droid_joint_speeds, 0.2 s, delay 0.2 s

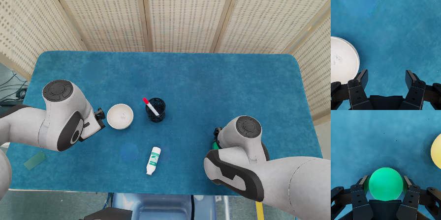R joints -14 13 19 -150 -14 163 40, 423 -197 29, 0 0 -100, -93 -37 0, 54. L joints -23 -5 34 -152 17 146 86, 412 337 128, -2 11 -99, -71 70 9, 62. Camera 244 6 876, 35 6 -93, 14 -99 -1

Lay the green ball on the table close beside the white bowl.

[0.00, 0.00, 0.00, 0.00, 0.00, 0.00, 0.00, 0.98, 0.17, -0.07, 0.08, -0.06, 0.06, 0.00, -0.22, 0.27]
